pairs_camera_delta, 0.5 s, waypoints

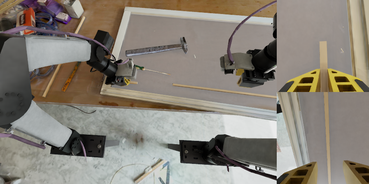R 352 -49 450, 4 36 93, 15 -92 36, 31. L -49 -49 583, 60 38 71, -17 92 -35, 8. Camera 545, -4 -35 -93

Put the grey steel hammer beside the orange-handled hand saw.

R: position x=+0 y=+0 z=+0 rotation rx=+0.1 ry=+0.0 rz=+0.0 grip=+1 | L: grip=+22
